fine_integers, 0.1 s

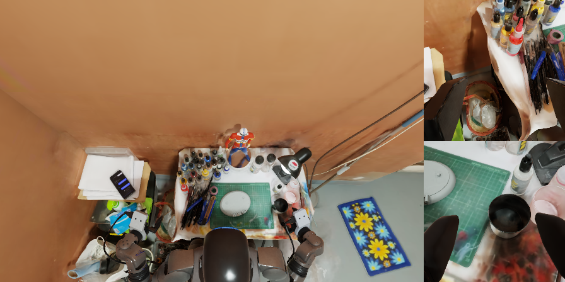R 165 -277 124, 75 32 -58, 37 -93 -4, 68. L 164 271 203, 73 -33 -60, -39 -92 3, 69. Camera 41 38 1110, 43 -1 -90, -3 -100 -1
16490,-27740,12352,-25811,-4616,-13195,6845,16435,27135,20293,25909,-5025,12935,6891

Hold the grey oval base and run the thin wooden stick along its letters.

16653,-30763,11390,-26736,-4274,-12003,2698,17252,24032,18207,25759,-6211,12260,2837
